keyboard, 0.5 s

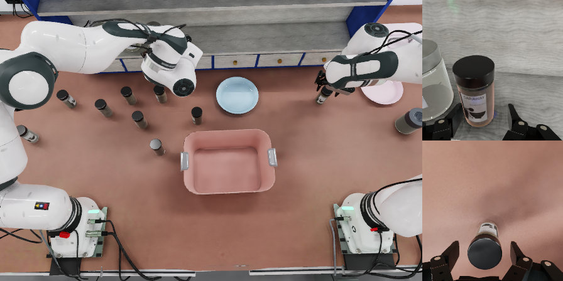R 474 962 575, 0 100 0, -94 0 35, 72. L -136 891 752, -13 46 88, 99 0 14, 63. Camera 1045, -1 94 35, 100 1 0

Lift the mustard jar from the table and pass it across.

R> d1 x40 L> d8 r8 s33
